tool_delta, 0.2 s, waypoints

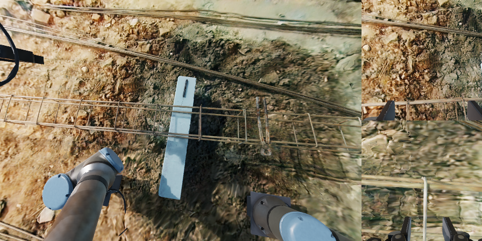R 674 569 150, 0 100 -1, 100 0 -3, 42. L -462 316 299, 8 87 48, 99 0 -15, 87. Camera 689, -7 95 31, 100 7 0

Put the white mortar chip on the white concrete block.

R505490498500500496499
